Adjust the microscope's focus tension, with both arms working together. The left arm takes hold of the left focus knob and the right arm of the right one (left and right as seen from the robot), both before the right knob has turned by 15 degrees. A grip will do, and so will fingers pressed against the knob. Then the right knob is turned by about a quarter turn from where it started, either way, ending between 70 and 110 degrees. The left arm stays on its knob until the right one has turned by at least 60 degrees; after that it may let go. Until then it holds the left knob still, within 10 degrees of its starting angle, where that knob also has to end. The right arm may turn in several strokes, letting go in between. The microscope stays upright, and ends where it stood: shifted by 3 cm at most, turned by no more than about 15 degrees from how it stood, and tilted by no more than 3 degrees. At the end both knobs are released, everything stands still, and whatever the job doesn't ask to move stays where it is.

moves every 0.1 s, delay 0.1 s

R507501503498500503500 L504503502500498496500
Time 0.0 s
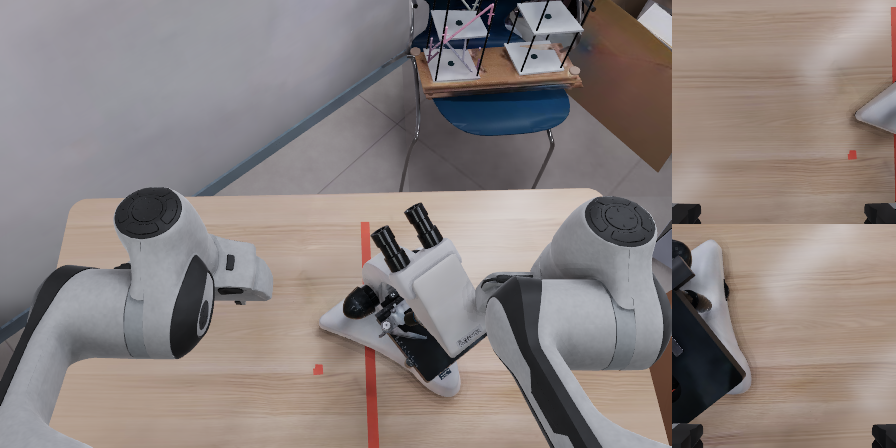C564 R571702308501600496600499497078e569617195 L449700314500600500600500498078e444617197

R514502507496500506500 L507505504500496493500
R521505516493500511500 L514510508500492486500
R527510524489500516500 L521516512499489480500
R523515533486500519500 L525522513499487477500
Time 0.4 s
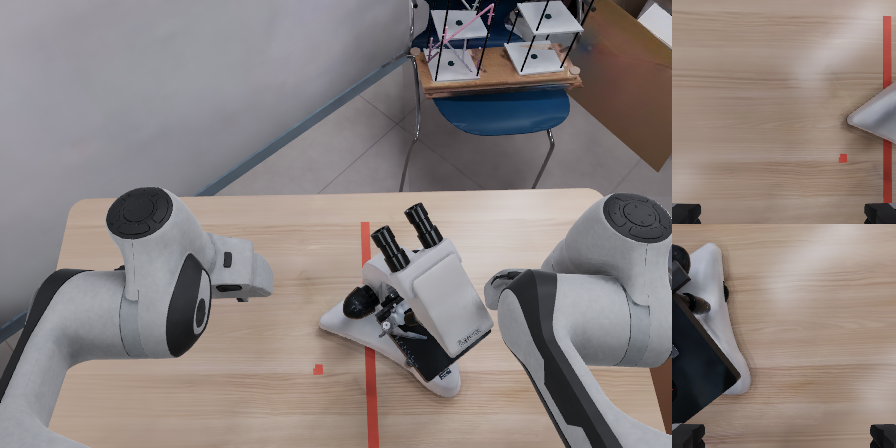C564 R575702309496600495600504497078e570616197 L451700315507600502600493502078e444617198

R518520540484499520500 L526526513498486476500
R509524544483499520500 L526528512498486476500
R502525546483499520500 L526527511498486476500
R496526546483499520500 L525526509498487476500
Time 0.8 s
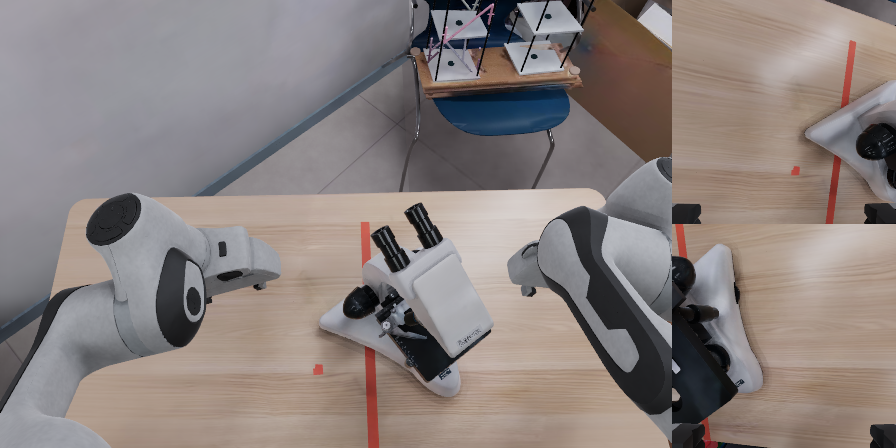C564 R580706319475595482597524494078e573611218 L459705319534594505592466518078e440614204

R492525545484498520500 L524526508499487476500
R489525543485498520500 L524526506499487476500
R487525541485498520500 L523527505499487477500
R486525538486498520500 L523528503499487477500
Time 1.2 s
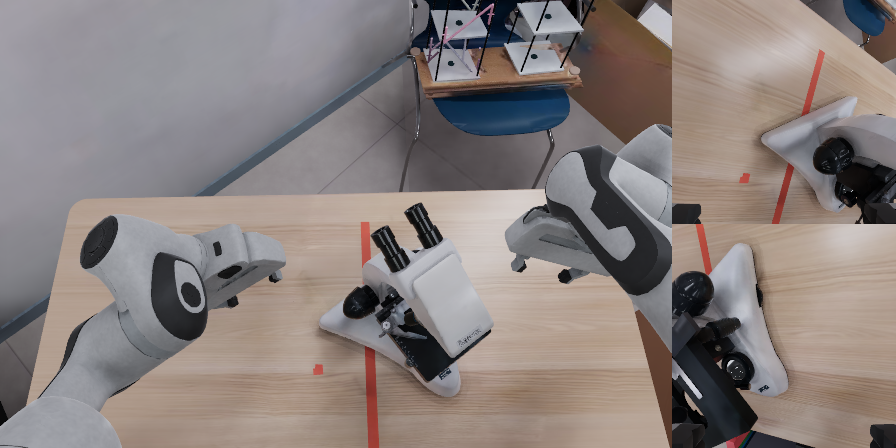C564 R578712328460587470592539491078e575611239 L466710321553584510579446529078e436613210

R485525537486499521500 L522528503499487478500
R484525535486499521500 L522528502499487478500
R484525533487499521500 L521529501499487479500
R484526531487499521500 L520529500499487479500
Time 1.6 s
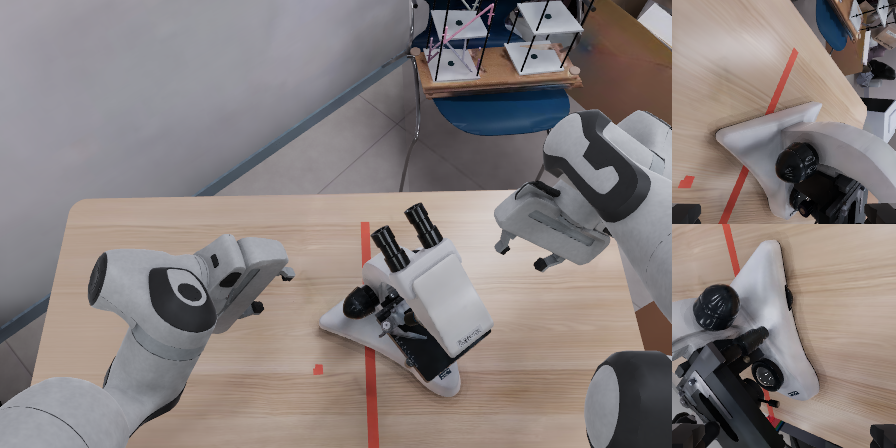C564 R572718337445573459583554485078e575617259 L473716322571568519558428539078e433612218

R483526529487499521500 L520530499498486479500
R482526527487499521500 L520530498498487479500
R480525526487499521500 L520530497498487479500
R479525524488499521500 L520530496499487479500
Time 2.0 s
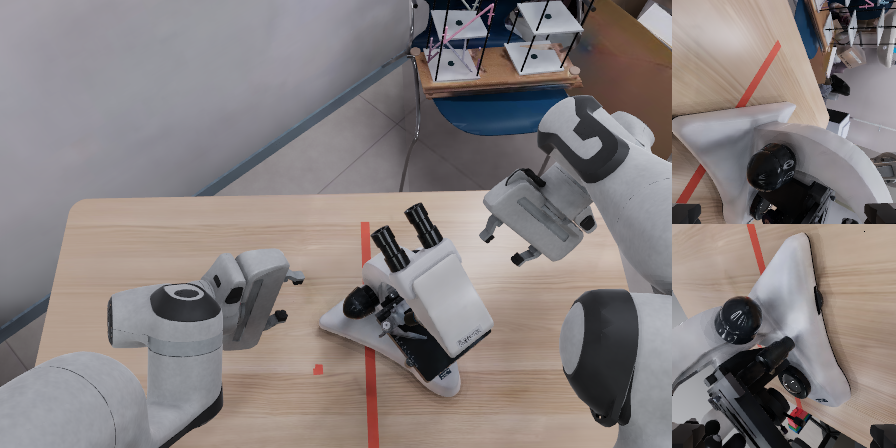C564 R566724343433555451572566477078e577626275 L480722322582549530533417546078e434611228

R478525523488500522500 L520531496499487479500
R477526522488500522500 L519532494499487479500
R476526520488500522500 L518533494499486479500
R476525518488500521500 L517533493499486481500
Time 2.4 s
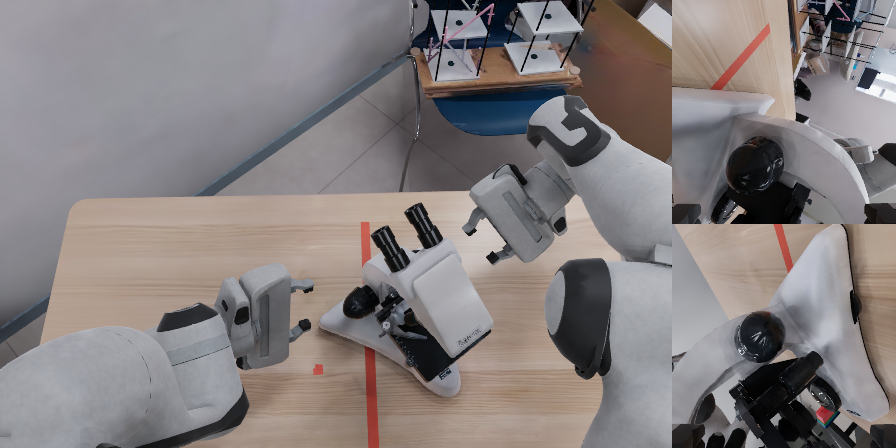C564 R558731348424533444556576467078e579639289 L487729320587525542501413549078e441612243

R478523516489500519500 L514532493499488483500
R481519514491500516500 L512529494499490487500
R485515513492500513500 L509525495499491490500
R488511511493500511500 L508521495499493492500
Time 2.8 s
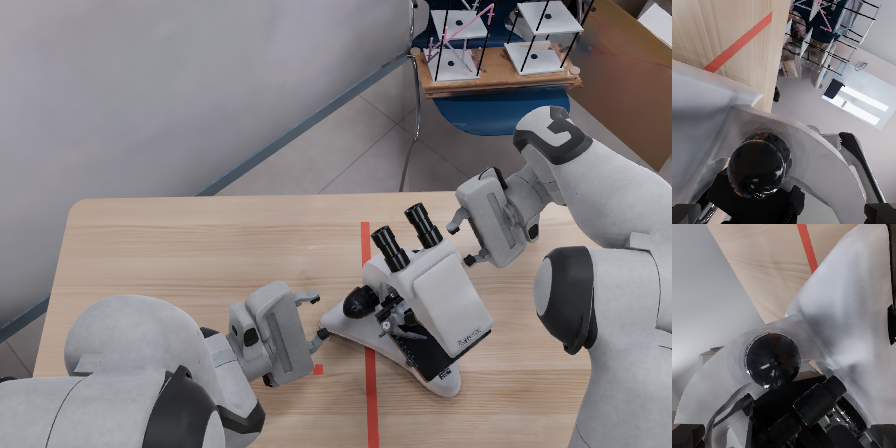C564 R552737350420517442546580461078e581649296 L491735319586511551482414549078e449614256

R490507510494500509500 L508517495500494493500
R491506509495501508500 L506514495500495494500
R493504508495501507500 L505512495500495496500
R493504507495501506500 L504511495500495497500
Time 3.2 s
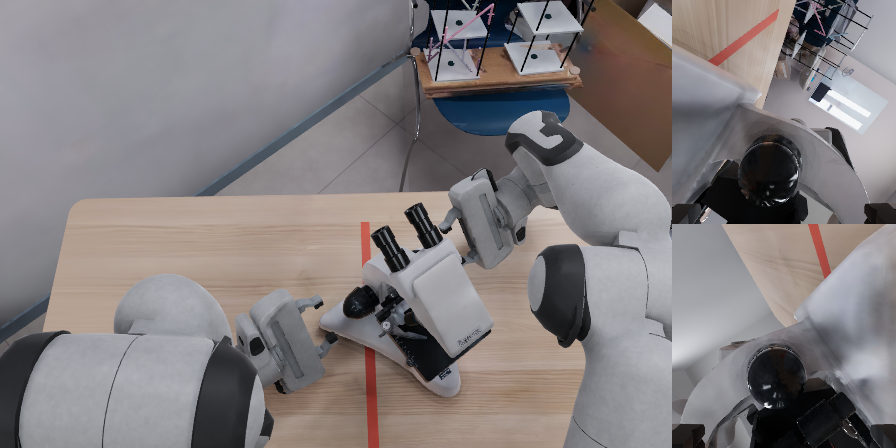C564 R549740352420509440540582459078e582655299 L493738318584504554473417548078e456618265

R493505507494501506500 L504511495500495497500
R493505507494502506500 L504511494501495496500
R495505507495502505500 L503510495501496497500
R497504506495501504500 L501510495500497499500e506508513
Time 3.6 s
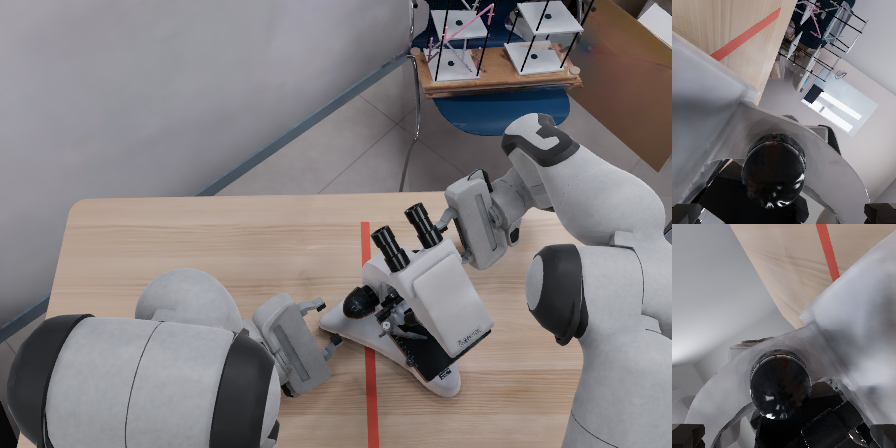C564 R547741352420505440537582457078e582658300 L495739317582500557468418547078e458621268

R499502506496501503500 L499508497e502506509
R499500506496501503500 L498505499
R499500505497501503500 L497504500501497501500
R499500505496502503500 L497504500501497501500
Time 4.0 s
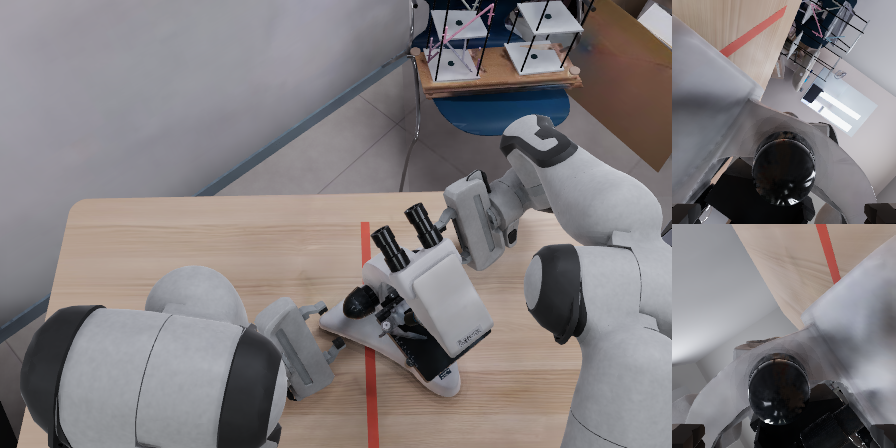C564 R546742352420504440536582457078e582659301 L495741316582500557467419548078e459622270

R499500505496502502500 L498504500
R499501504496502502500 L498504500
R499501504497501502500 L498504500
R499501504497501503500 L498504500
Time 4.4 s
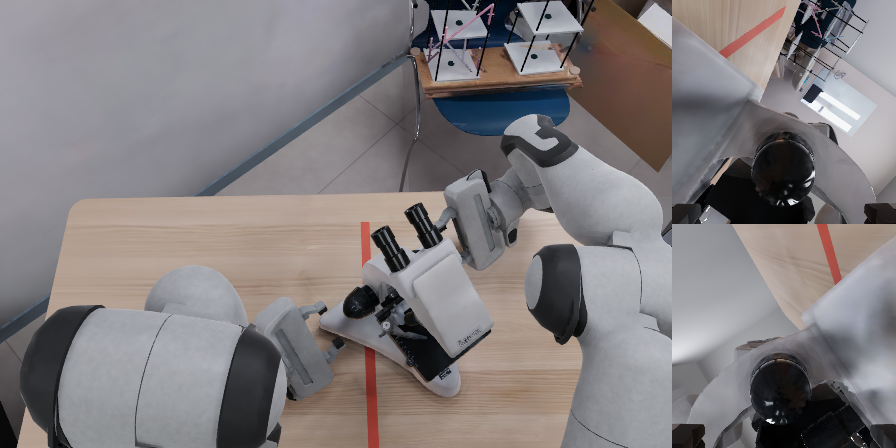C564 R546741353420503440536582456078e582659301 L495741316582500557467418548078e459622270

R499501504497501503500 L498504500
R499501504497501502500 L498504499
R499501504497501502500 L498504498
R499501504497501502500 L498502498
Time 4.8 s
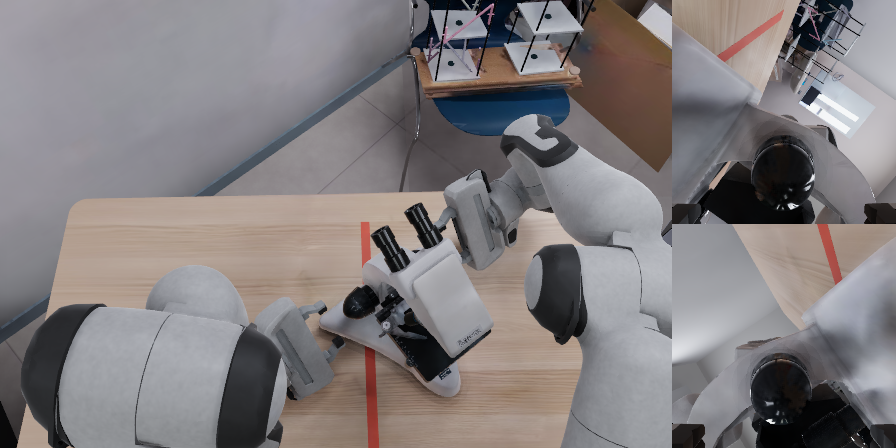C564 R546741353420503440536582456078e582659301 L495741317581500558467418546078e459622270

R499501504497501502500
R499501504497501502500
R500501504497501502500
R500501503498501502500
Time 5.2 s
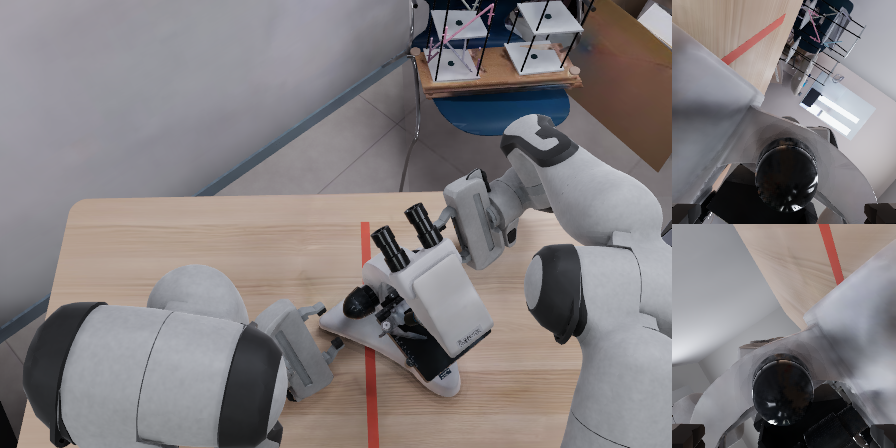C564 R546741353420502441535582455078e582660301 L495742316581501559467418547078e459622271

R501501502
hold
hold
hold
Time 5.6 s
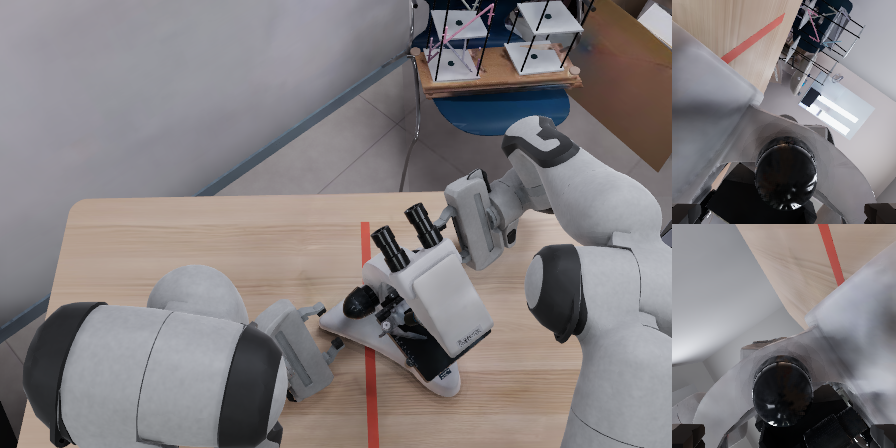C564 R546742353419500441534582454078e583661302 L495741316581500559466418546078e459622271

hold
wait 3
R492500493 L507500506
R484500487 L514500511
R476500479 L523500515
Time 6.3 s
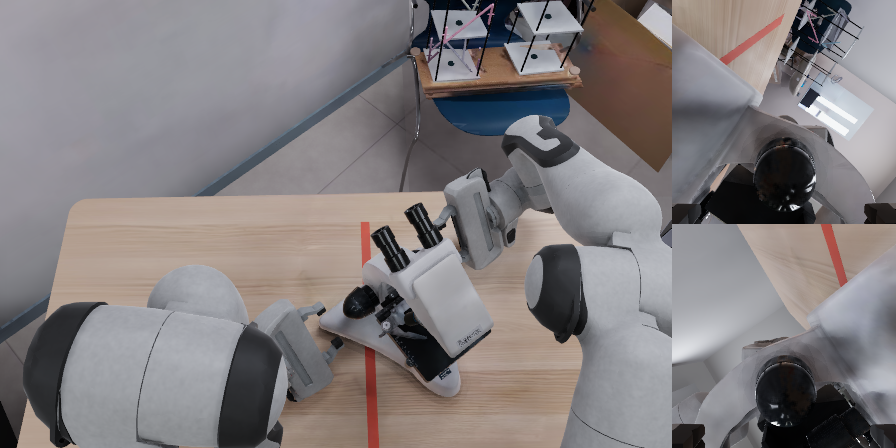C564 R545741353419500441533582454078e582661302 L495741317580500560466418546078e460622271

R472500474 L528500518
R474500474 L527501517
R477497475502501498500 L525502516498503500500
R482494477503501497500 L522503515497503500500
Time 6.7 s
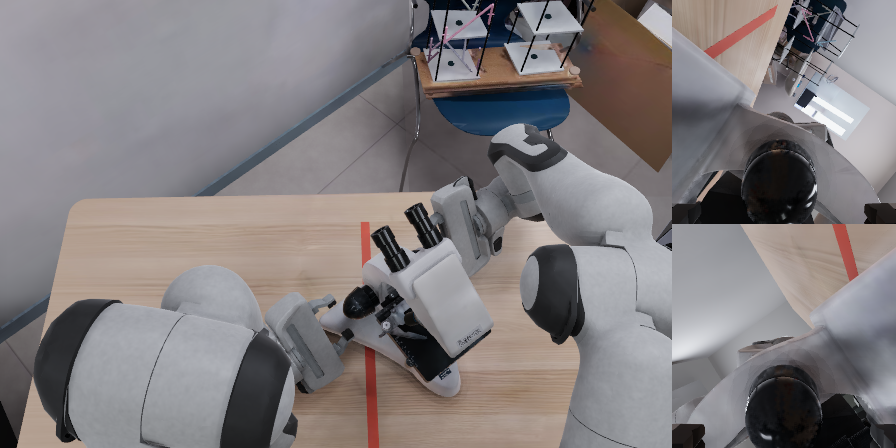C564 R539743349420496440533581451078e581660301 L500740320580499561465417544078e461623270

R485494479504502498500 L520504513497502500500
R488494481504502498500 L518505512497502500500
R489495482504502498500 L517505511497502500500
R492497484504502498500 L514505509497502500500
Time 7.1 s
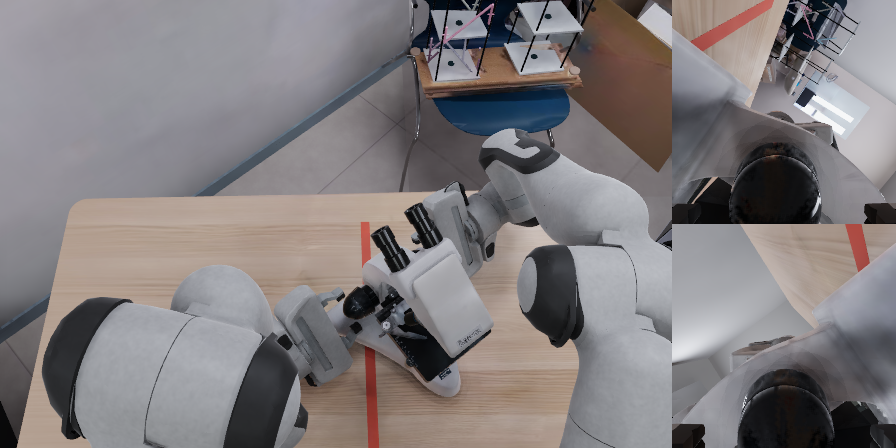C564 R535742346420496440533580451078e579657300 L504740323580498561465417543078e463623270

R493497485505501498500 L513505508497502501500
R494498486505501498500 L512505507497502501500
R494498489505501498495 L511505506497502500495
R495498491505501498495 L511504506497502500495
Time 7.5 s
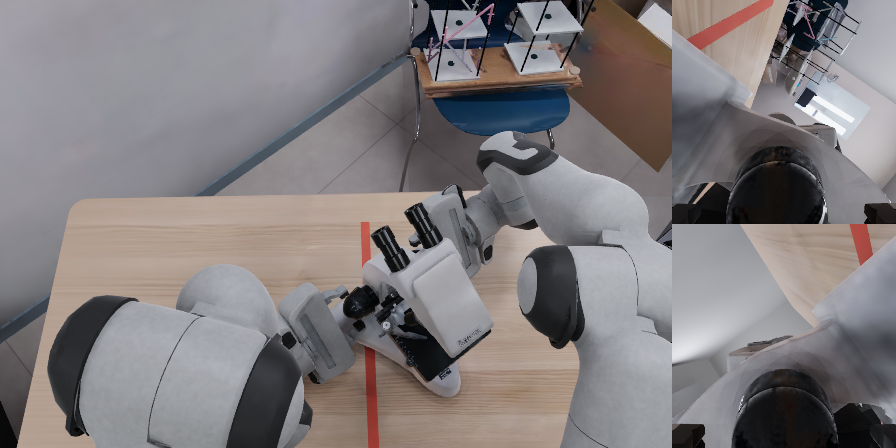C564 R534742345420496441533580451077e579656300 L505740324580499561465417543075e464623270

R495498494505501498494 L510504506497502500500
R496499496504501499500 L510504506497502500500e501502503
R497499496504501499495 L509504505497502500491e501502503
R497499495504501498495 L508504506497502500495
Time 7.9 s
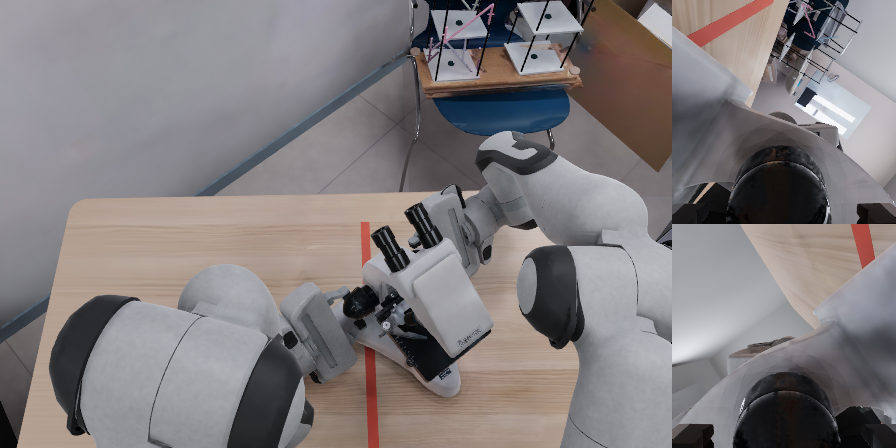C564 R534742345419497441533580451068e579656300 L506741324580499560466417544068e464623270

R497499495504501498491 L505503507497502500491
R497499495504501498491 L504503507498501500491
R497499495504500498495 L505503507498501500491
R497499495504500498491 L505503506498502500491
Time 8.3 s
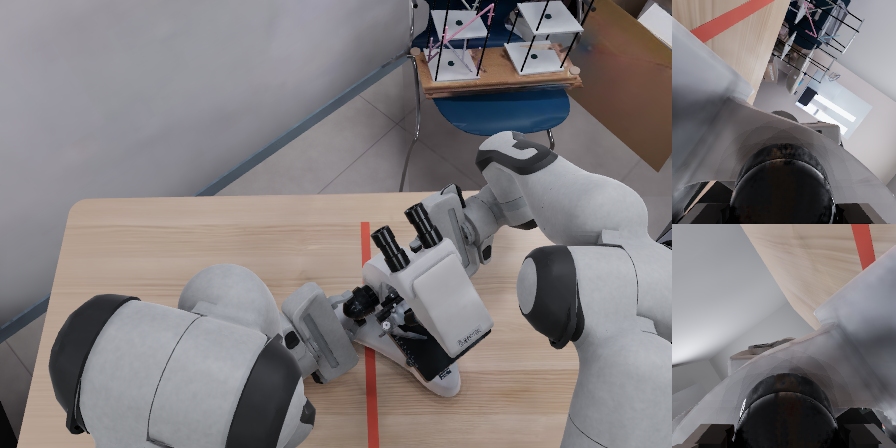C564 R534742346419497441533581451050e579656300 L506741324580499560466417544050e464623270

R497499495504500498491 L505503506498502500495
R497499495504500498491 L505503506498502500495
R497499495504500498495 L505503506498502500495
R497499495504500498495 L505503506498502500506
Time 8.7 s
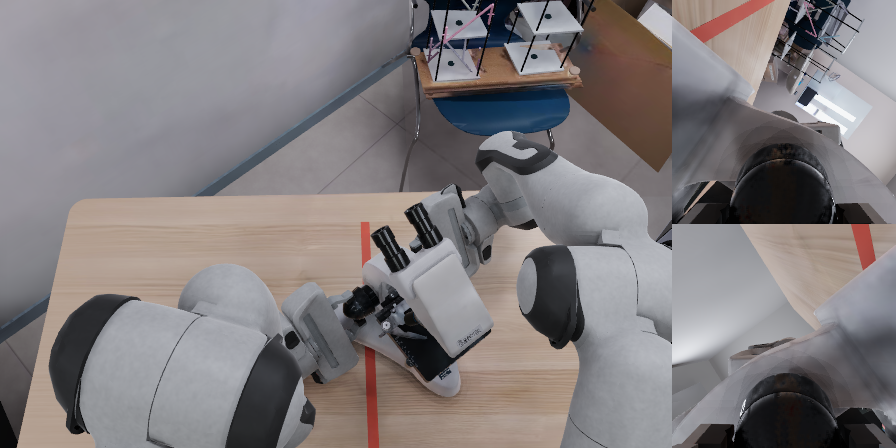C564 R534742346419497441533581451050e579656300 L506741324580499560466417544050e464623270

R497499495504500498495 L505503506
R497499495503500498506 L505503506
R497499495 L505503506
R497499494 L505503506
